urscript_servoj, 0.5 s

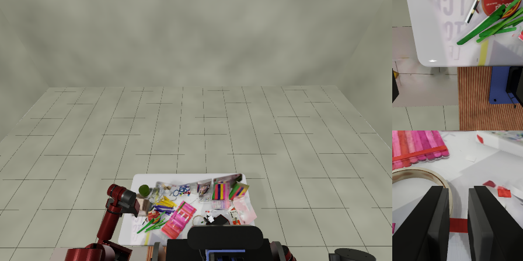R joints 123 -107 -29 12 -67 -21 -24, 410 -7 40, 68 47 -56, 57 -82 0, 11. L joints -101 -84 108 -114 -11 122 -21, 367 437 234, 1 -1 -100, -3 -100 1, 78. Camera -88 56 1360, 70 0 -71, -1 -100 -1
servoj([2.1480, -1.8618, -0.5045, 0.2048, -1.1727, -0.3677, -0.4157]) # right
rq_move(218) # right
servoj([-1.7658, -1.4695, 1.8922, -1.9902, -0.1993, 2.1258, -0.3732]) # left
rq_move(1) # left

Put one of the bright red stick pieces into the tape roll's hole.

servoj([2.1452, -1.9160, -0.6078, 0.1650, -1.1996, -0.3289, -0.3381]) # right
